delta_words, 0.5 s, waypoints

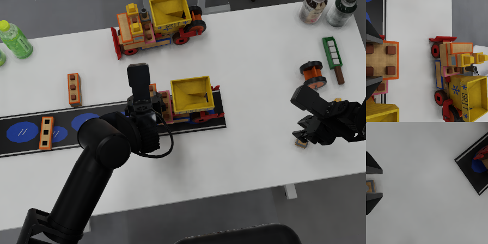R 314 1008 305, -29 94 18, 51 0 86, 27. L -99 970 379, -9 76 64, 99 0 14, 45. Camera 1113, 0 95 31, 100 0 0

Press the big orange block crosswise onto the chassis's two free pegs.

R right 24 down 14 near 7 ccw 5 open 2 L right 4 down 9 near 2 tipaway 0 close 45
